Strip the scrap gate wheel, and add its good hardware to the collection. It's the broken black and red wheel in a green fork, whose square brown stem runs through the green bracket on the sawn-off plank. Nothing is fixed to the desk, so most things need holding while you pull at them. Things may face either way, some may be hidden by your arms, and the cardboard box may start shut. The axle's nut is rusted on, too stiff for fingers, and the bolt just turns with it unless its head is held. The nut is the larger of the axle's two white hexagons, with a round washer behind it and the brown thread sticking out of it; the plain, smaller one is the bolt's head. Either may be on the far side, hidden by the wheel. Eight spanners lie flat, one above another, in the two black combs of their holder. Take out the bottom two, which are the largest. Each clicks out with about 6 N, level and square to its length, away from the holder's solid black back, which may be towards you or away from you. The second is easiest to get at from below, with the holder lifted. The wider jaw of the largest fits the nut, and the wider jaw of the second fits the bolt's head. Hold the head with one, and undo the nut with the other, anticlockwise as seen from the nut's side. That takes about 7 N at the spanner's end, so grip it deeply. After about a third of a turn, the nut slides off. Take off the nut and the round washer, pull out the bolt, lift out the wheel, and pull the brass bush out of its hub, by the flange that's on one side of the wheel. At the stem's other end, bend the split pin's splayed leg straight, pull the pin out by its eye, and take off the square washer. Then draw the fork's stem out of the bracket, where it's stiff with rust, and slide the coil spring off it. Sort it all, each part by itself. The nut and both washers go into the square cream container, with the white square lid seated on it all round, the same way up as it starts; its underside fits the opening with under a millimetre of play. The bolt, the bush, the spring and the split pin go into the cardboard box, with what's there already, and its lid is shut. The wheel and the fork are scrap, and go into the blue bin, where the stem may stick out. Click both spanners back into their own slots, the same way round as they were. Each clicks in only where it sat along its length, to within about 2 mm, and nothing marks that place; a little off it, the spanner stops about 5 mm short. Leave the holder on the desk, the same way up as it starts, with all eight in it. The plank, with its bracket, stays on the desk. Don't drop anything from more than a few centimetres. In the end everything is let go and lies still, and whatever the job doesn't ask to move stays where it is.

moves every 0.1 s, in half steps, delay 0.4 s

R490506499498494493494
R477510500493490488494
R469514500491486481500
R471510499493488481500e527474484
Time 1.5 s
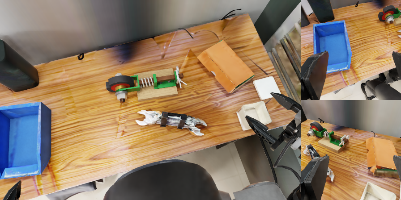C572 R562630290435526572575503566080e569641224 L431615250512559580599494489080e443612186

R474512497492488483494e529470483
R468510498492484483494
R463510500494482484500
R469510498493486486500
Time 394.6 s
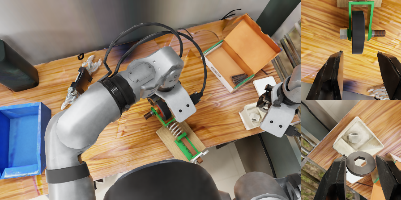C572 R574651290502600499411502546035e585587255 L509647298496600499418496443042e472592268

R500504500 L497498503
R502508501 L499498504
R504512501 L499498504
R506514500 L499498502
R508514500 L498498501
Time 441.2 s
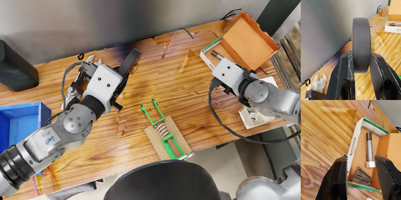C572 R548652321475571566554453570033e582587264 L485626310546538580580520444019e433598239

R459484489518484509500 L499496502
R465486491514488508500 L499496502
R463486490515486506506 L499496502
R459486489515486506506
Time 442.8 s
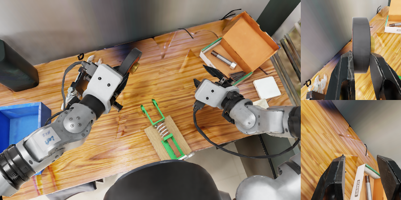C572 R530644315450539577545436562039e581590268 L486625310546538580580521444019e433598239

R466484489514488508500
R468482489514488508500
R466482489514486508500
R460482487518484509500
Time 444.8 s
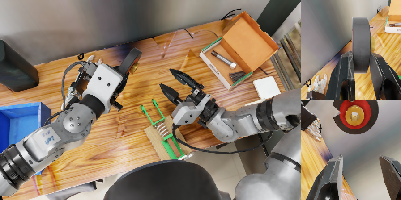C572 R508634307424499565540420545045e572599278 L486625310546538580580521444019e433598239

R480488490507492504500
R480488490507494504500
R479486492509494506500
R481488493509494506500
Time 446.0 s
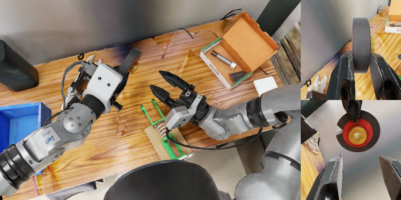C572 R502632304419488558539417539045e569601281 L486625310546538580580521444019e433598239

R489492493503496505500
R491492495
R491492494
R491492494
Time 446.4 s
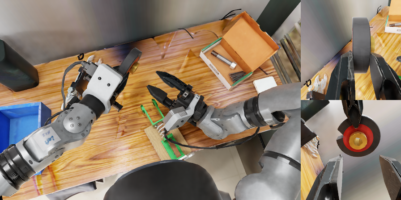C572 R501631304418486556539416537045e568602281 L486625310546538580580521444019e433598239

R491492494
R491492494
R491492494
R491492494
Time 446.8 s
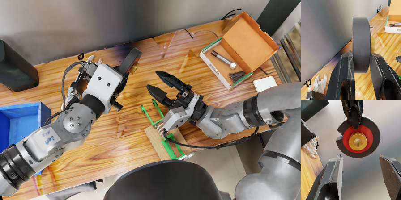C572 R500631304418485555540416536045e567602282 L486625310546538580580521444019e433598239

R493494494
R495496495
R497498495
R499498498
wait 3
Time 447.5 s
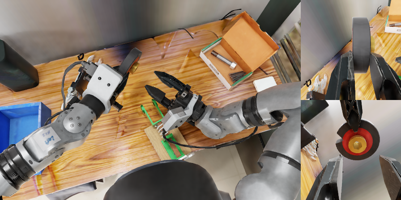C572 R500630304418484555540416536045e567602282 L486625310546538580580521444019e433598239

hold
R490500506
R482500512502498501500
R481500518
R484498521503500503500
R484496521
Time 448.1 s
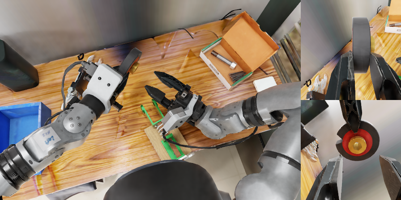C572 R499630303418484554541416537045e567602282 L486625310546538580580521444019e433598239

R485498519
R487500517502500501500
R487498517
R490498516
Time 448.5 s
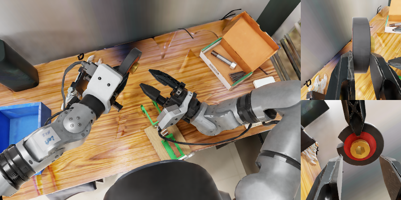C572 R496630305417482552541416537045e565604283 L486625310546538580580521444019e433598239

R493496512
R493494512
R491494510
R491494512
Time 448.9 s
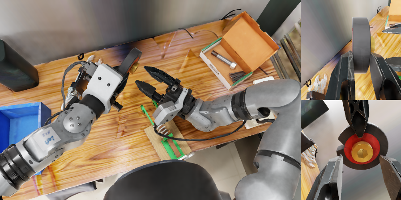C572 R494630307416481551541416536045e563605284 L486625310546538580580521444019e433598239

R491494512
R491492512
R491492512
R489492511
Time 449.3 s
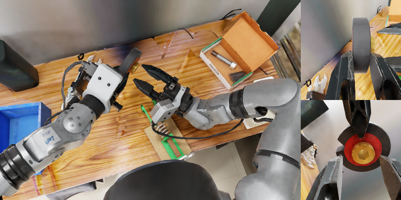C572 R492630308416482551541416537045e562605284 L486625310546538580580521444019e433598239

R489492511
R490492514
R490492514
R493494511
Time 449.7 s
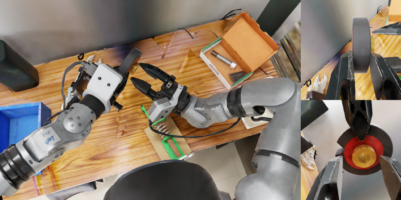C572 R491630309416482551541416537045e561605285 L486625310546538580580521444019e433598239

R495494509
R498494508
R498494508
R498494506
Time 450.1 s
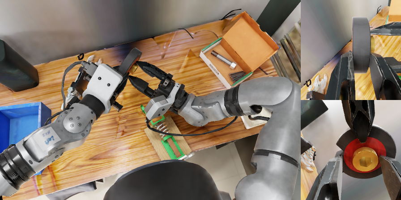C572 R489630310416482551541416537045e560605285 L486625310546538580580521444019e433598239

R498494506
R498494506
R498494508
R498494508
R498494506
R499494504
R499494504
R498494506
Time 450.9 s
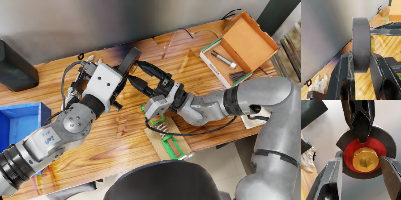C572 R489630310416482551541417537045e559605285 L485625310546538580580521444019e433598239

R500494506
R500494506
R499494504
R500494506
R500494506
R500494506
R499494504
R499494504
R500494506
R500494506
R500494506
R500494506
R500494506
R500492508503502503500
R499488512
R499488510
R500490508
R500492506
R500492506
R500490506
R500492506
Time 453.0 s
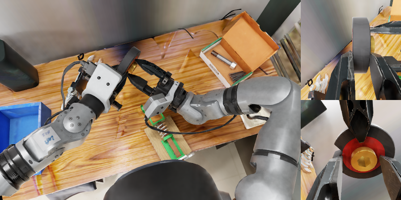C572 R489629311416481551541416536045e559605285 L485625311545538581581522445019e433598239

R500492506
R500492506
R500492506
R500492506
R500492506503502503460
R501492504501502502460
R499496502502500501469
R499498502502500501471
R499498502502500501471
R500498500502500501471
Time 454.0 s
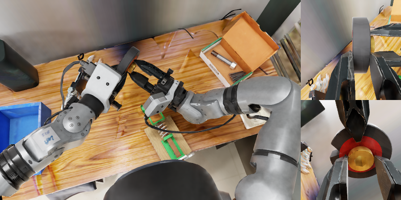C572 R489629311417480552542417536031e559605285 L485625311545538581581522445019e433598239

R500498500
hold
hold
hold
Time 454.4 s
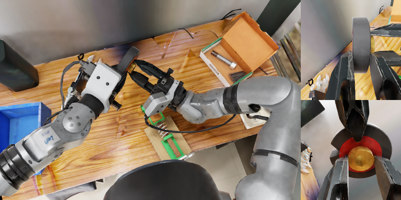C572 R489628311417480551542417536031e559605285 L485625311545538581581522445019e433598239

R502498501 L498500499500496500490
R502498499 L496500501502492501490
R505500497 L493500504504488501490
R507500496 L490500506505484503490
R510502494 L488500507506484502490
R510504492 L483500508503484503490
R513506491 L478500511501488502490
R513508491 L474500514501488502490
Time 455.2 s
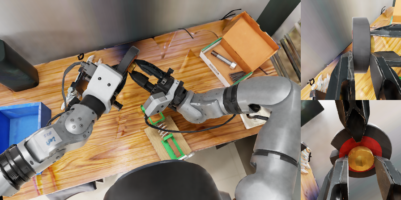C572 R489628311417479552543416535031e559605285 L485624311542537583582523448019e433598240

R511508489 L469500515501490502490
R511508489 L464500517501488502490
R513510489 L460500518501486502490
R512510487 L455498521503484505490
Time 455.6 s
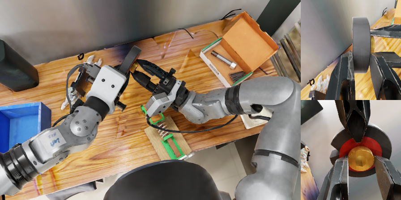C572 R490628311417479552543416534031e560605285 L486624310541535584583523449019e433598240

R509510488 L460500518503486505490
R509510488 L467502514501488504490
R509508488 L465500515501488504490
R509510488 L462500517501488504490
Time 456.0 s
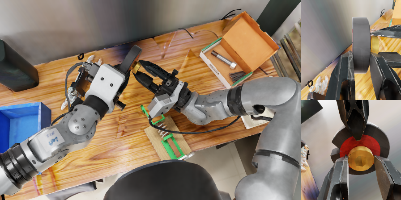C572 R492628310417478552543416533031e561604285 L485624311542535584583522449019e433598240

R509512490495498497490 L469498515501490504490
R509514488494498498490 L469496515503490505490
R510514486494498498490 L469496515503490503490
R510512486 L467496516503490503490
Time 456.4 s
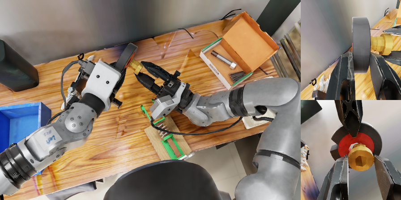C572 R493628310418477552544416533031e562604284 L483624312541536584584523450019e433598240

R507512488 L469494515503490503490
R506512491 L472496513503490503490
R505512491 L474496512503490503490
R503512490 L475496510503490503490
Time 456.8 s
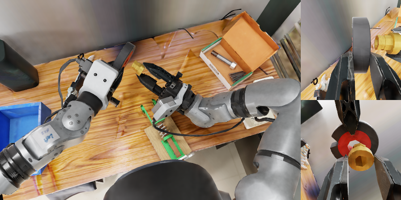C572 R494628309418478552544416533031e563604284 L482624313541536584584522450019e433598239

R504512493 L477496510503490503490
R504512493 L477496510503490503490
R502512492 L477496510503490503490
R504512493 L477496510503490503490
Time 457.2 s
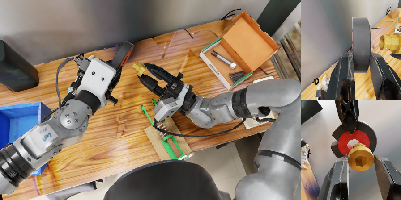C572 R495628309418478552544416533031e563604284 L481624313541536584584522450019e433598239

R504512493 L477496510503490503490
R504512493 L477496510503490503490
R504512493 L477496510503490503490
R504512493 L481498507503492503490
R502510492 L488498505
R500506494 L493500502
R499504496 L496500501
R501504498 L496500501
R501504498
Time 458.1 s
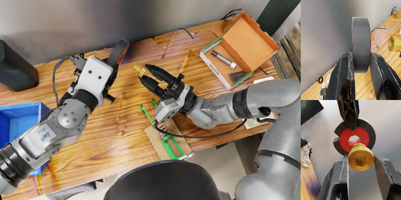C572 R495629308417479552543416534031e563604284 L479623314538535586585524453019e433598239

R501504498
R501504498
R501504498
R501504498
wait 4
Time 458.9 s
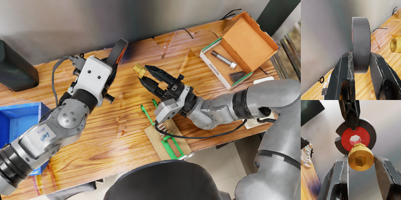C572 R495629308417479552543417535031e563604284 L479623314537535586585524454019e433598239

R504502501499500496490 L489504495496500501490
R509504505496500493490 L478506490494498500490
R512504507494500490490 L473508485491498502490
R511502507496500491490 L476508483490500499490
R510504509494502490490 L478510482488502499490
R510504509494502490490 L478510482488502499490
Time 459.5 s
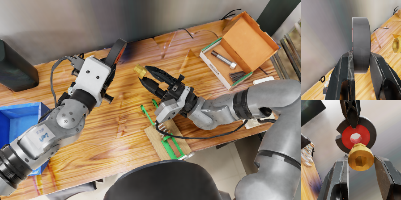C572 R496630308417481552541416535031e564604283 L477623314536536586586524454019e433597238

R510502509494502490490 L478510482488502499490
R510502509494502490490 L480510482488500499490
R510504509494502490490 L478510482488500499490
R510504509494502490490 L477510484488500499490
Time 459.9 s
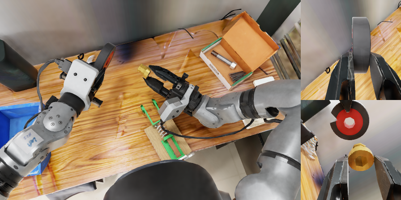C572 R498631309416488552536415538031e566602282 L471624312534540585586523455019e431596233

R510504509494500490490 L474510483488500499490
R512502509494502490490 L474510483488500499490
R512504509494502490490 L472510482490498499490
R511504511496502491490 L474510483490498499490
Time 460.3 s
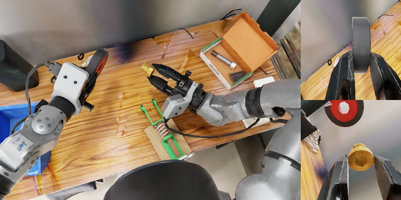C572 R500632310416495553531414540031e568599281 L467625309534545583586521454019e431595229

R511504511494502490490 L473510485490498499490
R511502511496502491490 L475508485488500499490
R513502512496504491490 L475508485488500499490
R510504509494502490490 L473510485490500499490
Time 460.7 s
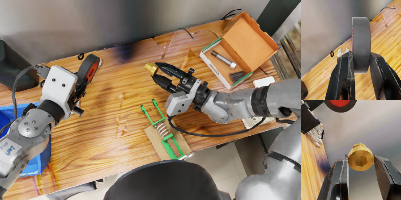C572 R502633311416502554525413543031e569597280 L461626306532549581587518454019e431594225

R511502511494502490490 L471510484490498499490
R513504512494502490490 L469510483489498501490
R513504512494502490490 L470512482487498501490
R513504512494502490490 L469510483488500499490
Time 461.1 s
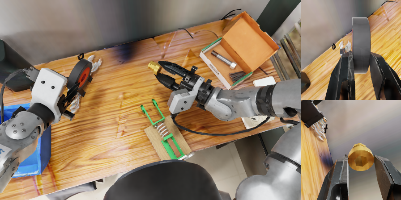C572 R504634312416509554520413545031e571595279 L457627304532553578587516454019e431594222

R513502514496504491490 L471510484488500499490
R513502512496504491490 L473510485490498499490
R513502514496504491490 L473510485490498499490
R515504514496504491490 L471510484490498499490
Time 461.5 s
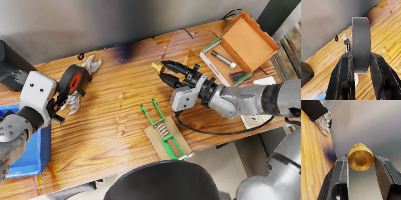C572 R506635313417516553514414548031e572593278 L451629301531558576588514454019e431593220

R513504514494502490490 L469510483490498499490
R515504514494504490490 L470510482490498499490
R516502517496504491490 L470508482490498499490
R517502515496504491490 L471508484488498499490
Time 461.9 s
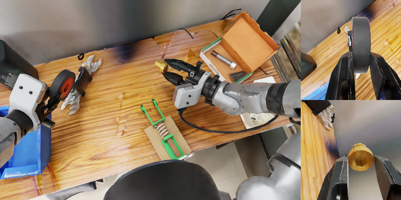C572 R508636315418522553510414551031e573592277 L446630299530562573588511454019e431593218

R516502517497504489490 L469508483488498499490
R514502516496504491490 L471510484490498499490
R514504516496504491490 L473510485490498499490
R516504517497504489490 L471510484490498499490
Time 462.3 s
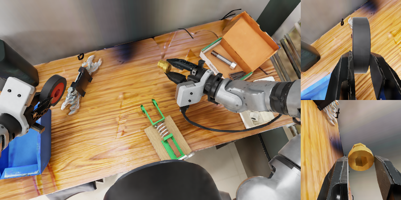C572 R510637315420529552505416554031e574591276 L441631296529565570589510455019e431593217

R516502517497504489490 L470510482488498499490
R518502519497504489490 L470508482488498499490
R518502519497506489490 L470510482488498499490
R518500519497506489490 L469510483490498499490
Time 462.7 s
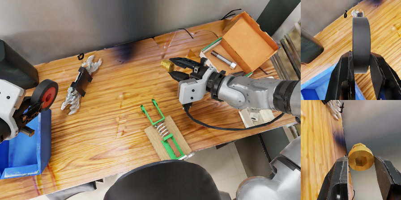C572 R512638316422535551500417556031e574590275 L436632294527569567589508456019e431593216

R516502517496506491490 L469510483490498499490
R515502514496504491490 L473510485490498499490
R516502517496504491490 L474510483490498499490
R518500519497504489490 L474510483488498499490
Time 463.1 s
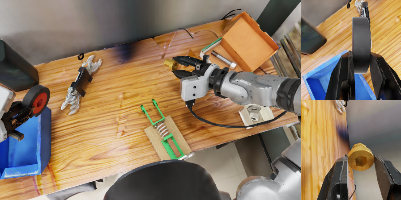C572 R514639318425542551494419558031e575588274 L430633291526573563590505456019e431593216

R518502519497506489490 L472512482488498499490
R518500519496506491490 L472512482488498499490
R518500519496506491490 L472512482488498497490
R518500519496506491490 L473512485488500497490
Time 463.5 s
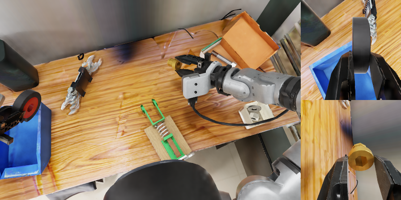C572 R516640318428548549489422561031e575588273 L425634289525576560590504457019e431593216

R518500519499504489490 L471512484488498499490
R518500519499504489490 L474512483490498499490
R523502523495506486490 L477510484490498497490
R528504526493506481490 L483510487492500498490
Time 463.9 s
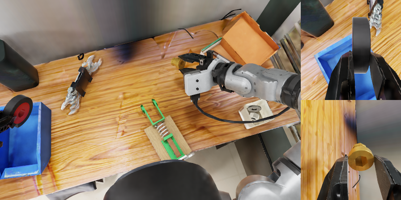C572 R518641320431554548485424564031e575587273 L420635286524579556591502458019e431593217

R533506530492506477490 L484510490492500498490
R526504526493506481490 L488510491492500498490
R527504524493506481490 L493508494494500498490
R529504524493506480490 L499508496
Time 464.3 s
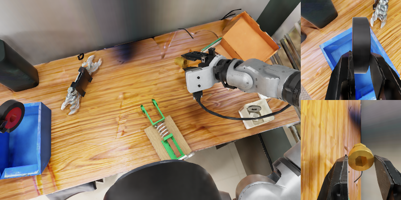C572 R521642321436561546480428566031e575586273 L415636283523582553591500459019e431593218

R530506527492506477490 L503506497
R526504526493506481490 L505506497
R526502526493506481490 L505506497
R530502527493506480490 L505506497
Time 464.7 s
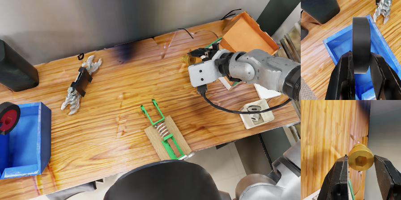C572 R526644324445571543472435571031e574585274 L413636282523583551591500459019e431593219

R530502529494506478490 L505506497
R526500528494506482490 L505506497
R528500528494506482490 L505506497
R528500528494506482490 L504504499
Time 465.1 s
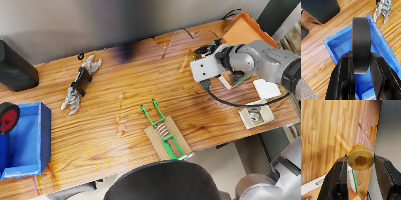C572 R530647326455580539465444575031e572585275 L412636282522583551591500459019e431593219

R528500526493504480490
R527502524493506481490
R527502522494506484490
R525500521496506484490
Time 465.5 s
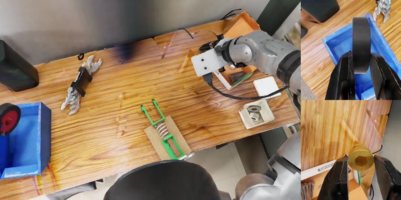C572 R535649329466587535459453578031e569585277 L413637282523583550591500459019e431594219

R523498521495504486490
R520498520497504487490
R518498519497506489490
R516496519499506489490
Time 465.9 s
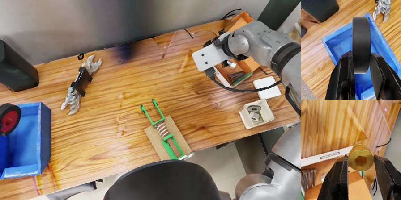C572 R539650331476592530454462581031e566585280 L413637282523584550591499459019e431594219

R514496516500506492490
R514496516500504494490
R515496514500504494490
R512496516500504494490
